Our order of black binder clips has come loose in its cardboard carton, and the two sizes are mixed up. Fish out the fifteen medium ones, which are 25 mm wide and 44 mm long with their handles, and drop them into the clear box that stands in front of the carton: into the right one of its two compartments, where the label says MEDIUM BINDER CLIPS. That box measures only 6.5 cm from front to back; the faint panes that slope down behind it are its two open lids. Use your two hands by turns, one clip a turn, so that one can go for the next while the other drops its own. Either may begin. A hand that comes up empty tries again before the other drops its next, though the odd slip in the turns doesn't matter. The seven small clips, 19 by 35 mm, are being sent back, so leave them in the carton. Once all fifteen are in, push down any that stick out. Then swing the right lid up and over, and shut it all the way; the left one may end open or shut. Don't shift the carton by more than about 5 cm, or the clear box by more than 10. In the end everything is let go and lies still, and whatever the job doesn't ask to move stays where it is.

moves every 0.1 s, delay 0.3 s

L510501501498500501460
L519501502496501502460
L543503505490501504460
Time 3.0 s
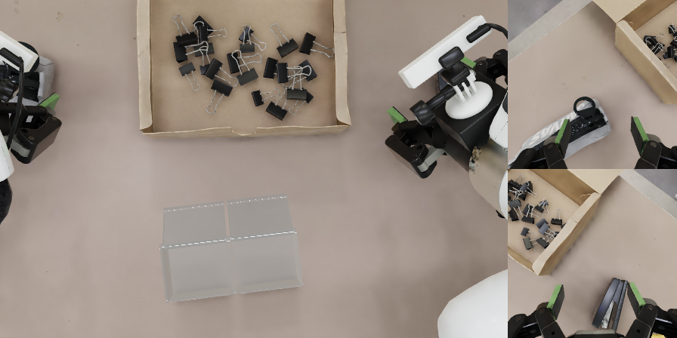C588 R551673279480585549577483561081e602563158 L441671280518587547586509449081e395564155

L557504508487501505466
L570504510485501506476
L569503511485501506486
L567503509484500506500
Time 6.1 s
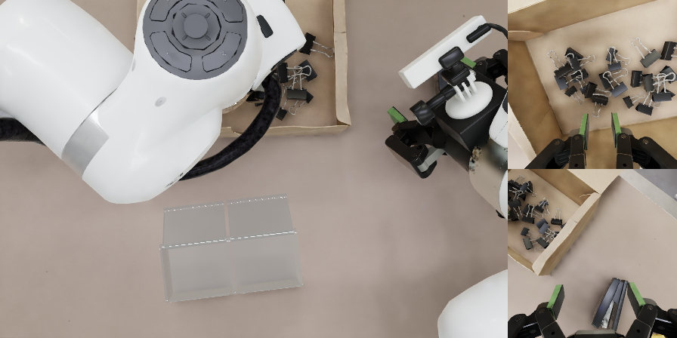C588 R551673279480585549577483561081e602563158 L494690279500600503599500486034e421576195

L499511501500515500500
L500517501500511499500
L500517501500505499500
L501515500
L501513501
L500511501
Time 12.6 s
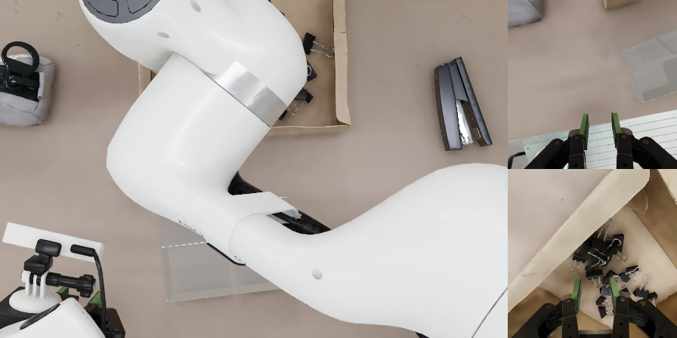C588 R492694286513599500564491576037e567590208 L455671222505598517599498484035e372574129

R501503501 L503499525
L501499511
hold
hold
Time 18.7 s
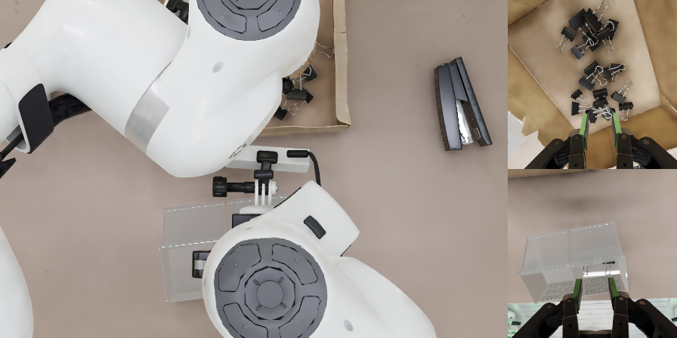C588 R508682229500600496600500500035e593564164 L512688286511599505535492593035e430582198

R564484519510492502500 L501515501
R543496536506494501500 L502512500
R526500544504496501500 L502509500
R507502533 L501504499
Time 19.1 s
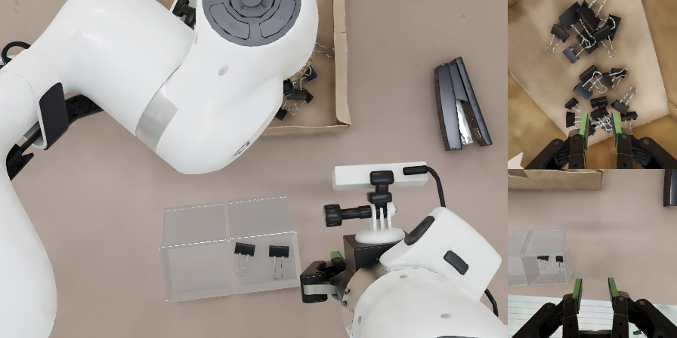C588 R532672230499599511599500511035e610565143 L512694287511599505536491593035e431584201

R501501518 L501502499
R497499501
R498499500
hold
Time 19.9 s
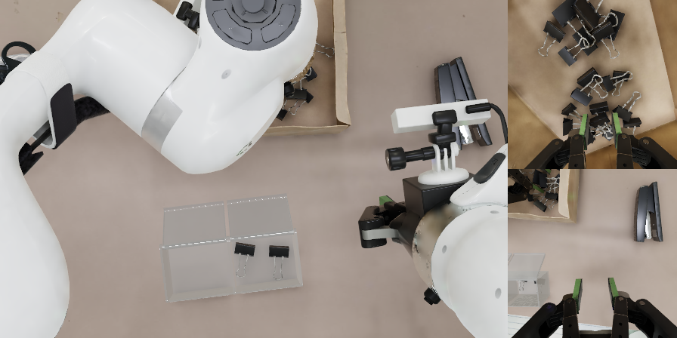C588 R545671246497598518599500516035e611565143 L513698287512599505536491593035e433586202

R513500540 L499498500500500500473
R518501555 L497487498500503501473
R517501556 L495476495500507503473
R511500538 L491459490500518507490
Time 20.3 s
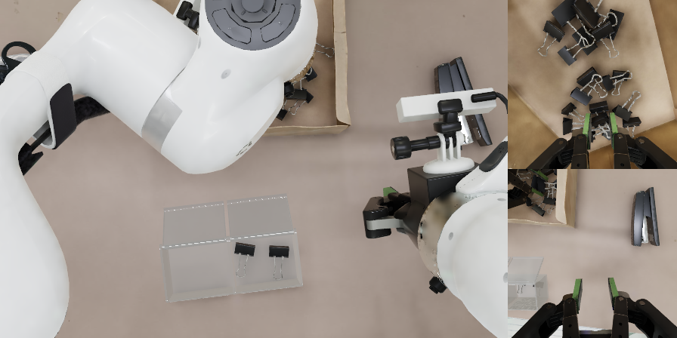C588 R547671251497598518599500516035e609565146 L513698287512599505536491593027e432585201

R506500521 L489451487501527510490
R500500504 L489457486502530511490
R500499502 L490468487503531512490
L494486491503523508490
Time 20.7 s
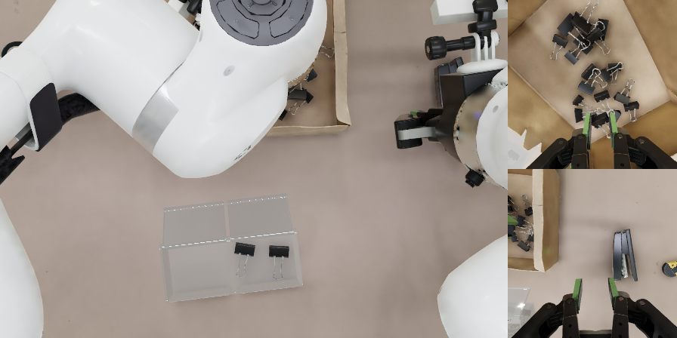C588 R554672270497598518599500516035e604563159 L511686284507600504554493584027e430582198

L496493496503513505490
L496499499501506502490
hold
hold
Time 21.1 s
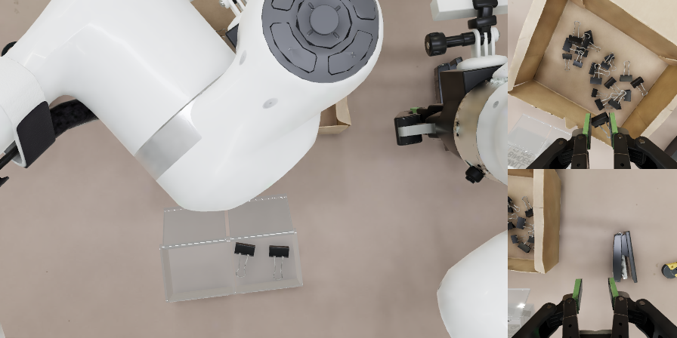C588 R553671270497598518599500516035e604563159 L508675279496600507582499558027e428578193

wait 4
R494501502499494500500 L495500491499496499490
R488502504498488500500 L490500481498493498490
R474503510497477500500 L478500458495487496490
R464504514497468499500 L472500443494482494490
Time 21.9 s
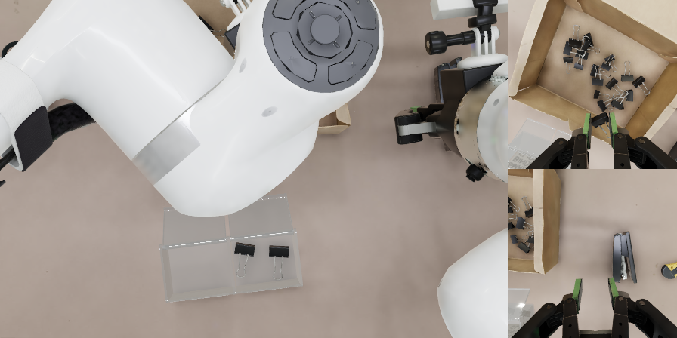C588 R554671270497598518599500516035e604563159 L507675279495600508584500555027e427578193

R457505517496463499500 L474506433494480492490
R458505518496462498500 L482510432494479491490
R459508518497462498500 L498518431494478491490
R458511517498462497500 L508520433495478491490
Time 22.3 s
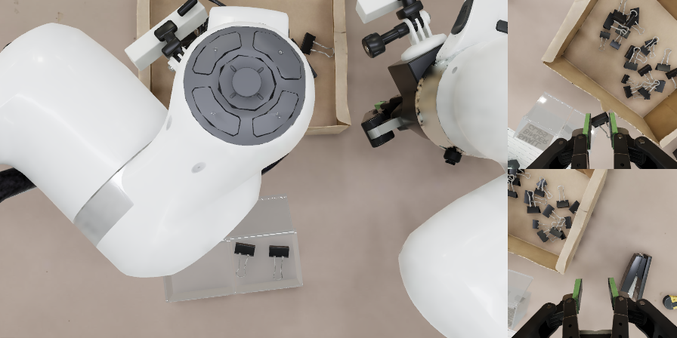C588 R544672274493599513588500548035e600563167 L500675265498600500572501569027e419571184

R457519516498461497500 L515519442497482492490
R457522517498461496500 L513516452498485493490
R463522516499467497500 L507508475499491495490
R468519514500472497500 L503503489500496498490
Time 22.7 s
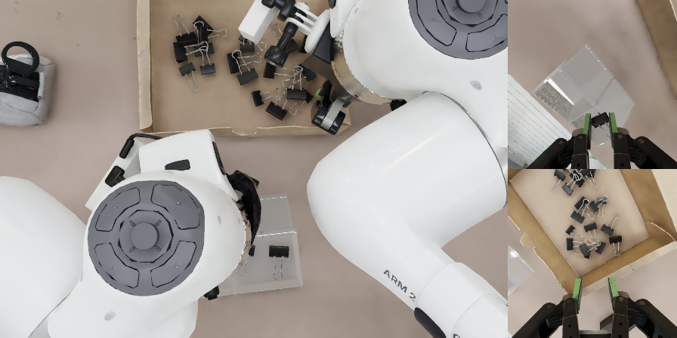C588 R527676281492600505547500588035e589567182 L497680236512599493546501589027e408565169

R483510508500484498500
R492504504500494499500
hold
hold
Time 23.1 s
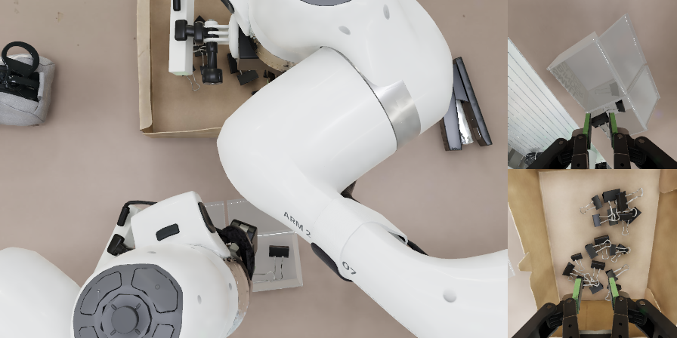C588 R510687287496600500495500600035e578576196 L501684223520598493533500594027e405565164

hold
hold
R501506500 L500500500500500500514
R501513501 L500500500500500500509
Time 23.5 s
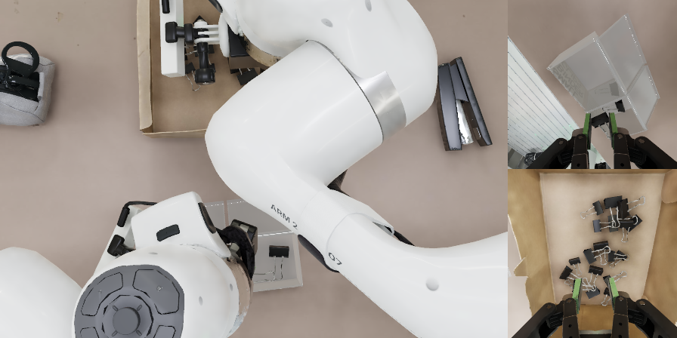C588 R508687288497600499492500600035e577577198 L501684223520598493533500594027e405565163

R500519501 L497497501500501500509
R499520502 L495493502500503501500
R499518501 L476480510502514504500
R499516501 L460471517504524508500
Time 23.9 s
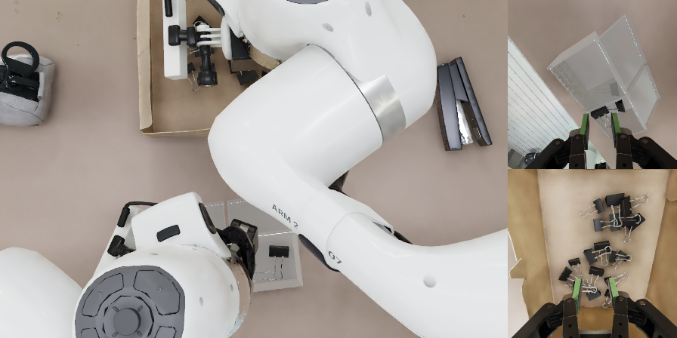C588 R509689287497600499492500600035e576578198 L501684223520598493533500594033e405565163

R499513501 L440469526506532510500
R499510501 L434477528508538511500
R499505501 L433491529510538510500
R500503501 L436498527511537508500
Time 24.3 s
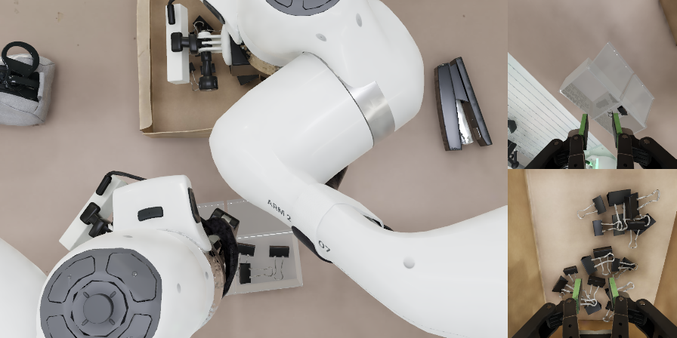C588 R509697288497600499492500600035e575580201 L492677227513599493551499586036e401564160

L455502518509526504500
L471502512506516501500
L489501505503508501500
L497501503
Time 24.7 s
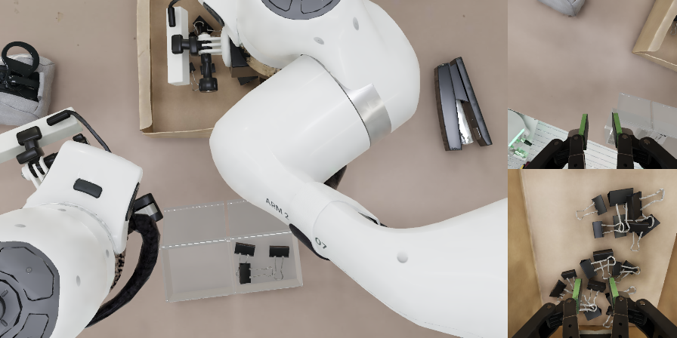C588 R509699288497600500492500600035e574581202 L463671240496600507591500542036e391565152

hold
hold
hold
hold
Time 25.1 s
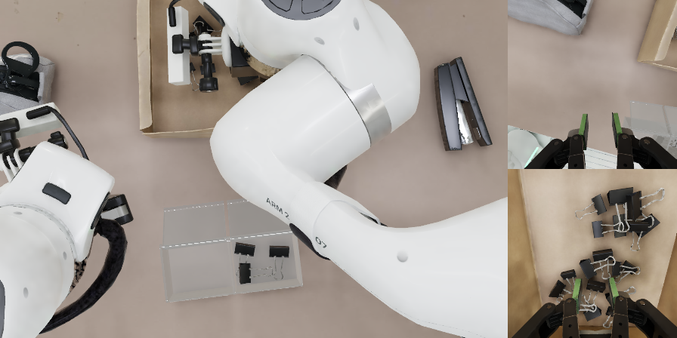C588 R509699288497600500492500600035e574581202 L457671242496599511594500533036e387565148

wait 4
R499500500500499500465 L499500502
R500500500500499500465 L499500504500501500500
R500499500500500500468 L494500523501504500500
R501498499499500500474 L490500540502507500500
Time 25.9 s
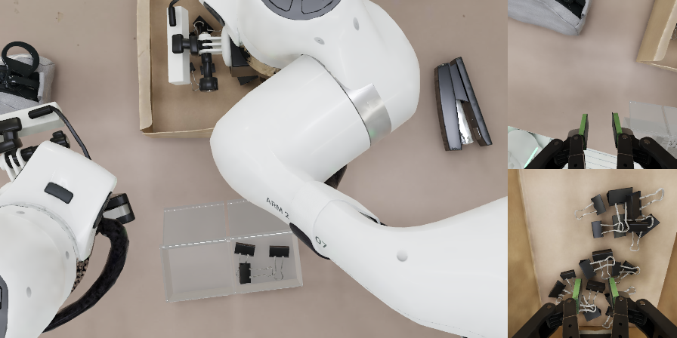C588 R509700288497600500492500600033e574581202 L458671243496599511594500533036e388565149

R501486498499503501474 L485501557502509501500
R501473497500506501474 L486501560503510501500
R504455493500517502490 L491500545502507501500
R505447489500527503490 L493500528501504500500
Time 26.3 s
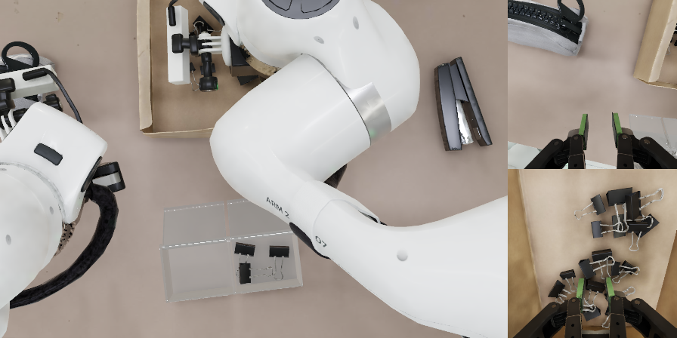C588 R509699288497600500492500600026e575580201 L455671254497599514597499526036e391565154

R506455488500531503490 L499499508
R506466487501532503490 L499498503
R503485491501523502490
R502493495501513502490
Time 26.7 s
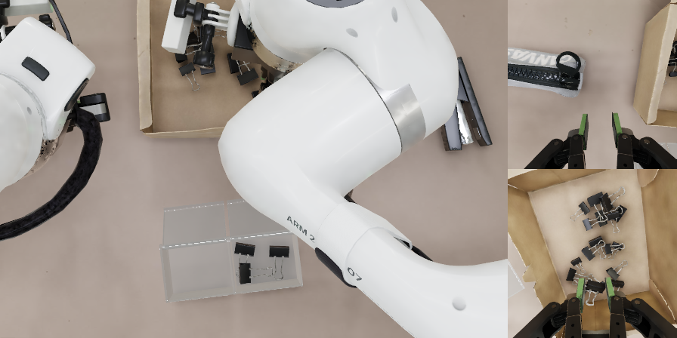C588 R510681286493600502522500597026e579574194 L452672270497599517598500518036e396564163

R501499498500505501490
hold
R499499498
R500498499
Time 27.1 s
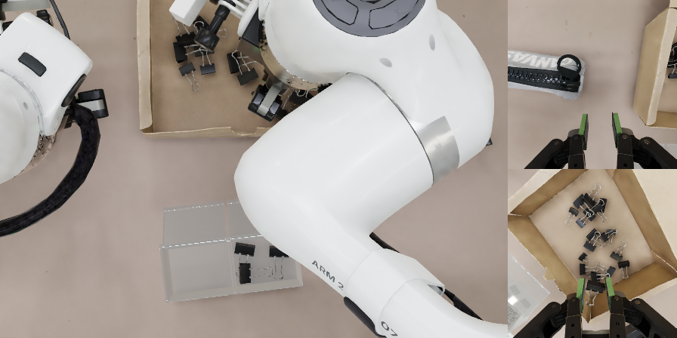C588 R511675283491599505549500587026e583571188 L451671271497599517598500518036e396564164

hold
hold
hold
hold
hold
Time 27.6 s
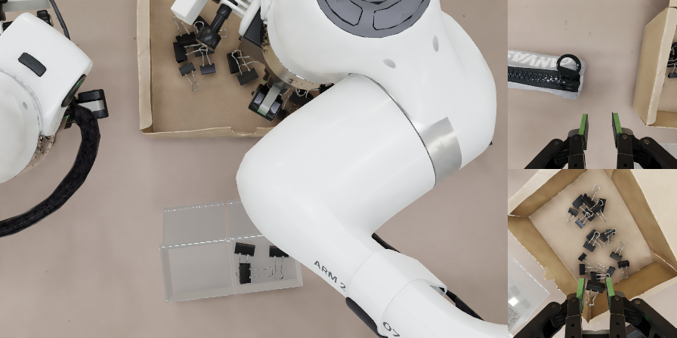C588 R511674283491599505550500587026e583570188 L451671271497599517598500517036e396564164

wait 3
R498500490500504499490
R496500481499507498490
R492501457498514496490 L500502504498498500500
R491502443497520495490 L500503508496496499500
R489508432496523494490 L512505520492490498500
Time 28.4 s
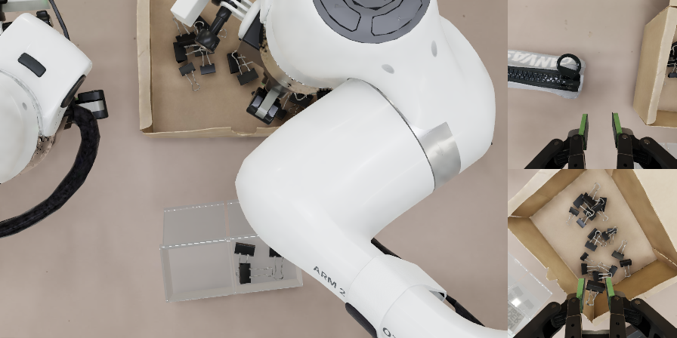C588 R510674281491600504553501585026e584570186 L451671271497599517598500517036e397564164

R489514432496524494490 L524506528488487497500
R489521436496522495490 L548507532487486497500
R488522438496521496490 L564507531487486496500
R492516456497516498490 L574510521491490497500
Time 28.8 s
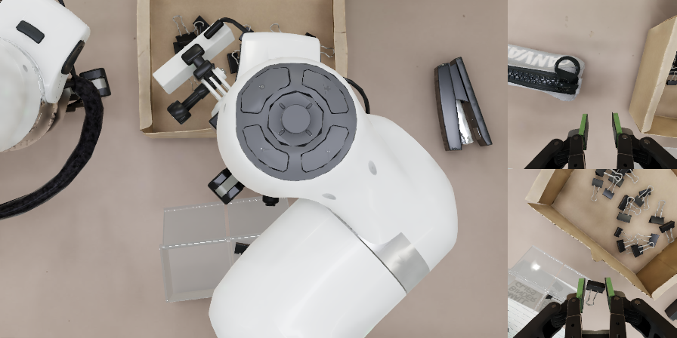C588 R505677256498600500575501566026e586567178 L454673275499600508596499527036e401566171

R495510473498510499490 L573515515494494498500
R499503491499505500490 L567523506498497499500
R500501497 L563528501
L541523501
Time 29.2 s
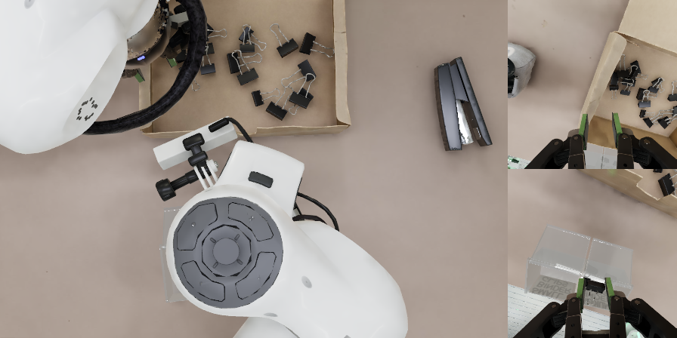C588 R501684234503600494590500544026e586566174 L480677285504600493590500543036e418574191

L523514502
L504503503
hold
hold
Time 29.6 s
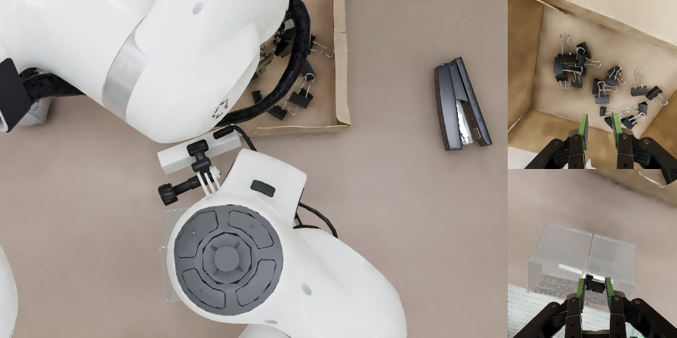C588 R501685233503600493591500541026e586566173 L502687284504600492590500544036e429582199

hold
hold
hold
hold
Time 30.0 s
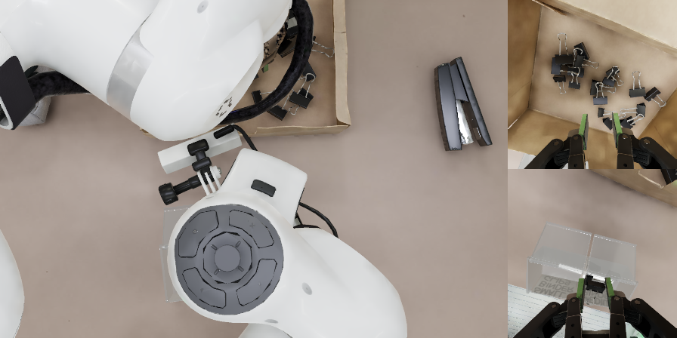C588 R501685233503600493591500541026e586566173 L502688285504600492590500544036e430583200

hold
R499500500500500500514
R499500500500500500509
R502500500501500500509 L500507499
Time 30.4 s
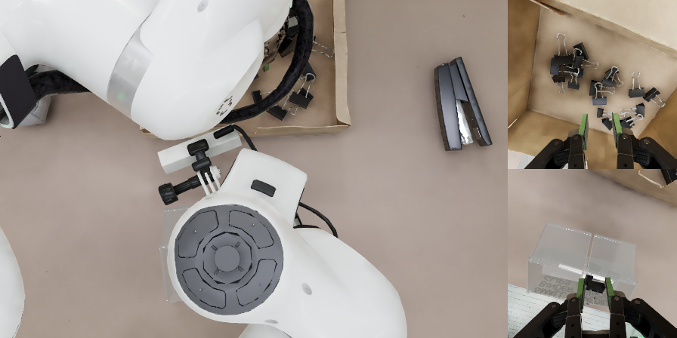C588 R501685233502600493591500541026e586566173 L503688285504600492589500545036e430583200

R505500500501501500500 L500513499
R524494500504507501500 L501519499
R541487500506512502500 L501519499
R561474500509515503500 L501517498
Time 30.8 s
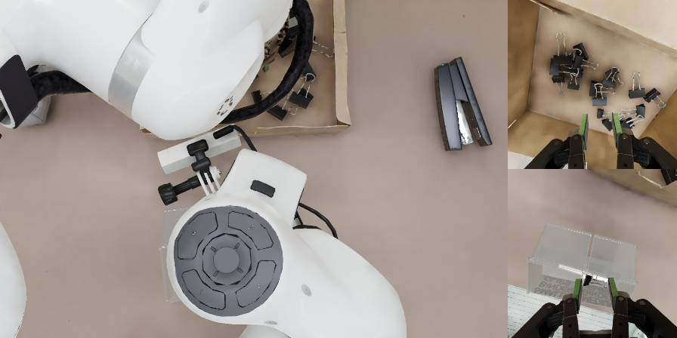C588 R501685233503600494591500541035e587566172 L503689285504600492589500545036e430583200

R568467499511518503500 L500515498
R568472509511518502500 L500511499
R565483518511517502500 L500509499
R544495533507512501500 L501506499
